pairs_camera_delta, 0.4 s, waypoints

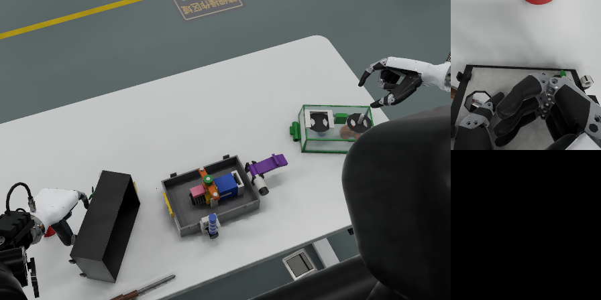R 303 -118 955, -93 35 10, -24 -80 55, 53, tips -68 106 189, -74 179 204, -73 119 151, -92 124 140, -112 129 130. L -306 156 971, 51 47 72, 6 -85 52, 59, tips 48 102 185, 51 194 194, 53 126 143, 74 131 135, 94 134 126. Camera 968, 0 -56 -83

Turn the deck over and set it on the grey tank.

R: position x=+0 y=+0 z=+0 rotation rx=+0.1 ry=-0.5 rz=-0.4 grip=+3 thumb thumb_x=+0 thumb_y=+0 thumb_z=+0 index index_x=+0 index_y=-1 index_z=+0 | L: position x=+6 y=+3 z=+6 rotation rx=-0.2 ry=+0.3 rz=-0.3 grip=+1 thumb thumb_x=+0 thumb_y=+1 thumb_z=+0 index index_x=+0 index_y=+0 index_z=+0
